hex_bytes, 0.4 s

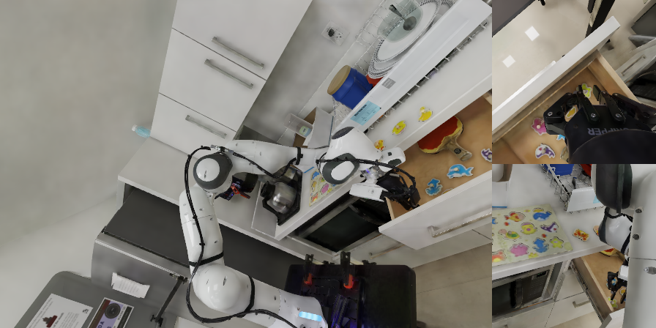R -113 666 674, -28 95 -14, -41 1 91, 32. Camera 567, -32 16 93, 46 89 0

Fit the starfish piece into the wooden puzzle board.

7FB80180D800800800A1C
